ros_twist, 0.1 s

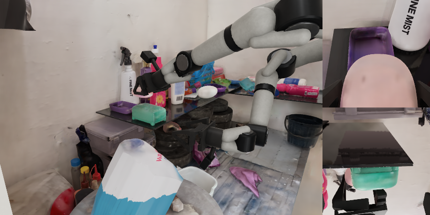R 422 267 283, 100 9 0, -9 100 0, 89. L 614 243 380, 87 -7 -50, -8 -100 0, 64. Camera 62 841 574, 58 -75 -31, -79 -61 0

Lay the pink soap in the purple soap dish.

right_twist: {linear: {x: 0.000, y: 0.000, z: 0.000}, angular: {x: 0.00, y: 0.00, z: 0.00}}
right_gripper: {position: 0.090}
left_twist: {linear: {x: 0.058, y: -0.009, z: -0.017}, angular: {x: -0.04, y: 0.03, z: 0.07}}
left_gripper: {position: 0.059}
